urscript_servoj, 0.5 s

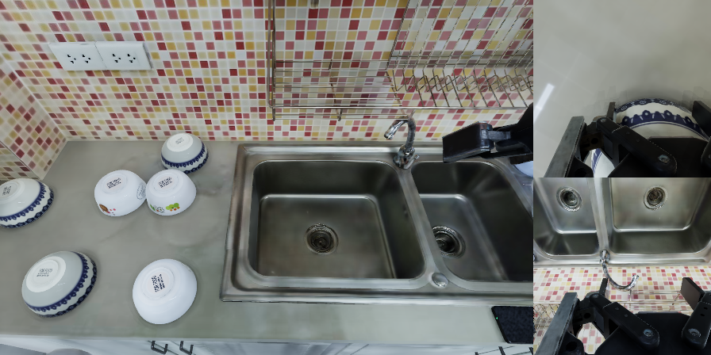R joints -3 -63 -8 -160 -4 127 -6, 351 -307 392, 49 -1 -87, 1 100 0, 88. L joints 48 45 -3 -91 14 136 93, 467 774 16, -9 12 -99, 83 56 0, 88. Camera 73 -24 695, 62 3 -79, 3 -100 -2
servoj([-0.0451, -1.1046, -0.1419, -2.7925, -0.0763, 2.2102, -0.1034]) # right
rq_move(1) # right
servoj([0.8368, 0.7780, -0.0443, -1.5882, 0.2386, 2.3798, 1.6160]) # left
rq_move(0) # left

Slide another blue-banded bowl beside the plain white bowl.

servoj([0.5598, 0.6818, 0.0749, -1.7331, 0.3424, 2.3345, 1.1694]) # left
